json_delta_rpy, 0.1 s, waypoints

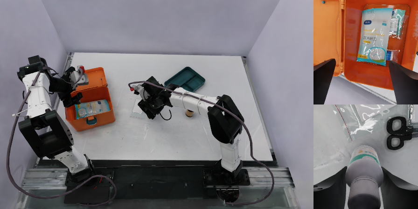R 302 34 74, 27 38 -89, 81 -59 -1, 45. L 326 370 204, 40 -51 -76, -91 -35 -24, 85. Camera -185 39 940, 52 -3 -85, -1 -100 3

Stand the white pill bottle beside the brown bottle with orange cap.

{"right": {"position": {"x": 18.9, "y": -110.2, "z": 10.0}, "rotation": {"roll": 1.2, "pitch": -2.0, "yaw": 24.5}, "grip": 0.39}, "left": {"position": {"x": 0.6, "y": 0.3, "z": -0.9}, "rotation": {"roll": 0.0, "pitch": -0.1, "yaw": -0.4}, "grip": 1.00}}
